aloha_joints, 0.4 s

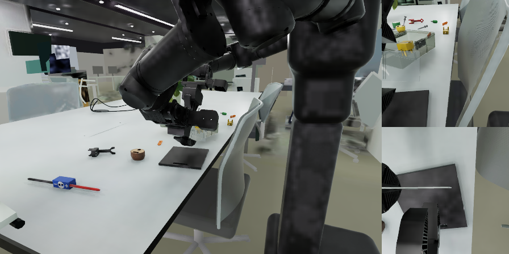R joints -75 -16 90 -86 22 -19 54, 395 152 84, 0 49 -87, 0 87 49, 1. L joints -74 69 -96 -88 -55 -57 22, 351 188 80, -1 -87 -49, -1 49 -87, 59. Camera 89 833 297, 38 -89 -28, -92 -39 -1
[-1.292, 1.197, -1.676, -1.536, -0.955, -0.999, 0.392, 0.63, -1.311, -0.286, 1.563, -1.502, 0.383, -0.336, 0.946, 0.01]

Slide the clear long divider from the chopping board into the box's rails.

[-1.311, 1.223, -1.698, -1.490, -0.714, -1.012, 0.158, 0.69, -1.383, -0.342, 1.523, -1.627, 0.270, -0.220, 1.152, 0.00]
